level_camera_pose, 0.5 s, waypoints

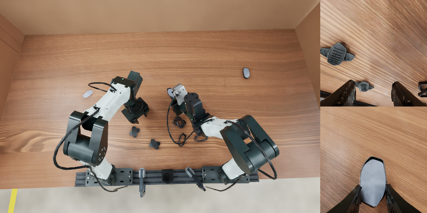R 36 850 337, -47 53 70, 83 -1 56, 30. L -116 834 226, 21 95 -24, 77 0 64, 35. Camera 903, -4 95 32, 100 4 0
R509712334453553570583499556030 L471709307521595476577500564035

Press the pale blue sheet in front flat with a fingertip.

R544708348467550580592499539025 L483712282522593470578502563036
